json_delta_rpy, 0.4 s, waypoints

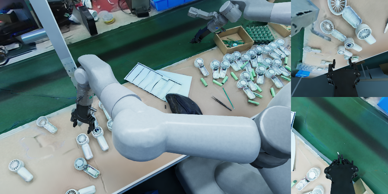R 634 -95 38, 39 34 -86, 67 -75 0, 5. L 408 608 110, -20 39 -90, -79 -60 -8, 57. Camera -8 545 903, 45 -24 -86, -48 -88 0

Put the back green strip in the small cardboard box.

{"right": {"position": {"x": -18.3, "y": -32.8, "z": 80.7}, "rotation": {"roll": -0.1, "pitch": 0.4, "yaw": 1.8}, "grip": 0.00}, "left": {"position": {"x": -0.1, "y": 0.1, "z": 0.0}, "grip": 0.83}}
